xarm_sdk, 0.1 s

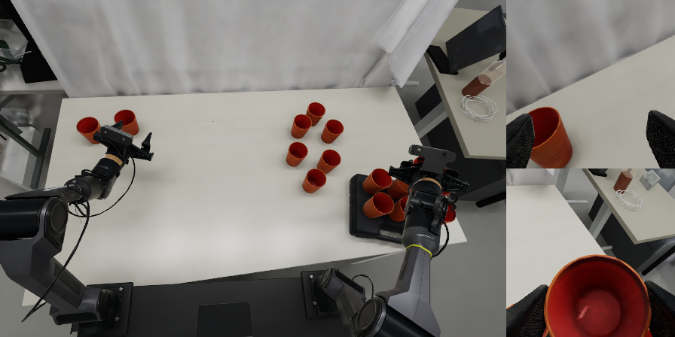R 268 -537 290, 62 -62 -48, -46 -79 41, 67. L 474 253 143, 93 -23 -29, -30 -92 -24, 82. Camera -1 2 865, 43 -13 -90, -7 -99 11
right.set_servo_cartesian([268.4, -537.4, 289.5, 139.7, -50.8, 2.8])
right.set_gripper_position(574)
left.set_servo_cartesian([473.8, 253.2, 142.6, -140.9, -67.7, -55.3])
left.set_gripper_position(703)

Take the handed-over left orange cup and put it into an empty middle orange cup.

right.set_servo_cartesian([236.7, -563.7, 275.0, 161.2, -49.9, -26.5])
right.set_gripper_position(224)
left.set_servo_cartesian([459.3, 333.4, 109.2, -166.3, -66.6, -15.4])
left.set_gripper_position(712)
